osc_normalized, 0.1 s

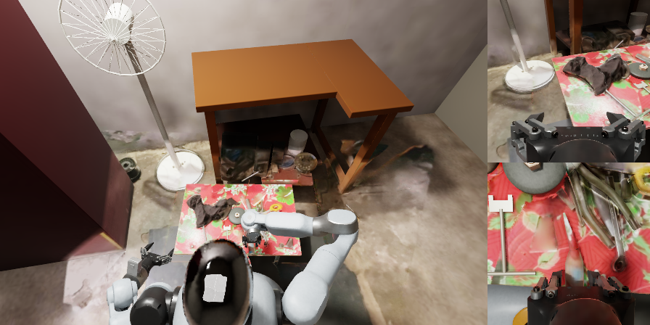R 343 -81 19, 0 0 -100, 7 -100 0, 42. L 301 329 134, 80 -19 -57, -25 -97 -2, 102. Camera -117 -50 1281, 63 1 -78, 1 -100 0

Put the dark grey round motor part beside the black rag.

[-0.004, 0.001, 0.095, -0.004, 0.011, 0.000, 0.16, 0.000, 0.000, 0.000, 0.000, 0.000, 0.000, -1.00]
